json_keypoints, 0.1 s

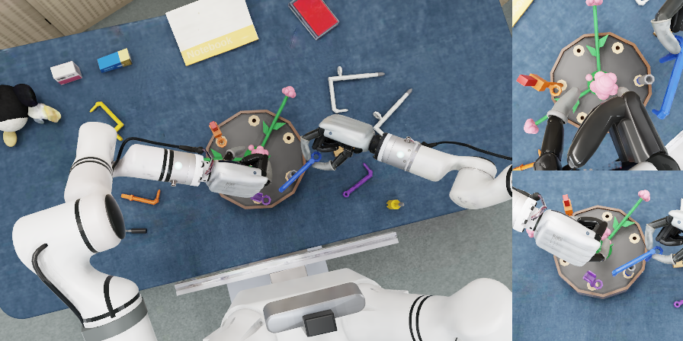R 294 -97 200, -48 83 -27, 87 50 -2, 10, tips -19 104 110, -36 115 135, -30 83 79, -44 83 63, -60 81 54. L 331 21 220, 34 -25 -91, -69 -72 -6, 47, tips 20 92 128, 41 132 142, 32 81 77, 43 81 61, 56 86 48. Camera 225 42 1008, 10 -2 -99, -24 -97 0
{"right": {"points": [352.4, -196.8, 232.6, 281.6, -104.2, 200.7, 307.4, -89.4, 200.2], "thumb": [-18.8, 104.2, 110.0], "index": [-36.4, 114.6, 135.1], "middle": [-30.5, 82.7, 79.1], "ring": [-44.2, 83.4, 63.2], "little": [-60.2, 81.0, 54.0]}, "left": {"points": [290.1, 51.0, 328.4, 307.9, -3.1, 217.7, 354.0, 44.7, 221.7], "thumb": [20.4, 91.6, 128.0], "index": [40.9, 132.4, 142.2], "middle": [31.6, 80.5, 76.7], "ring": [42.8, 80.7, 61.3], "little": [56.0, 86.0, 48.3]}}

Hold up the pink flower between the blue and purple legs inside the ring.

{"right": {"points": [346.6, -182.5, 227.3, 280.0, -87.0, 196.9, 297.4, -77.1, 196.4], "thumb": [-18.8, 104.1, 110.2]}, "left": {"points": [290.2, 51.1, 328.4, 305.8, -5.2, 217.5, 356.2, 46.8, 221.9], "thumb": [20.1, 92.3, 127.3], "index": [41.0, 132.1, 142.1]}}
